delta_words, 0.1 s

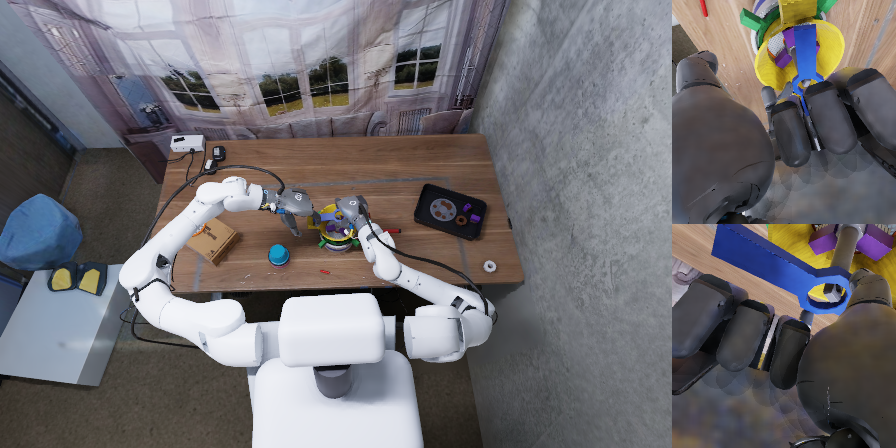R 6 1143 620, -10 97 24, 6 24 -97, 47, tips -55 -140 231, -53 -201 234, -17 -148 130, 6 -146 128, 25 -145 122. L -107 1093 547, 0 100 0, 82 0 57, 53, tips -84 135 220, -85 199 220, -37 148 124, -17 150 123, 3 155 118. Camera 1335, -1 89 46, 100 1 0

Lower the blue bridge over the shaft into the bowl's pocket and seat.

R right 1 down 3 tipaway 0 close 47t500500500i500500500m500500500r500500500 L right 0 open 3t500500500i500500500m500500500r500500500
